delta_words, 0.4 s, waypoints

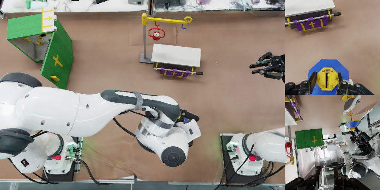R 471 679 345, -97 21 -10, 7 -14 -99, 24. L 151 820 156, 22 84 49, 92 0 -40, 42. Camera 1051, -2 95 32, 100 2 0

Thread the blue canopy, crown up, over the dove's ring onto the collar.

R right 0 close 1 L left 5 up 1 near 2 tipleft 1 close 40
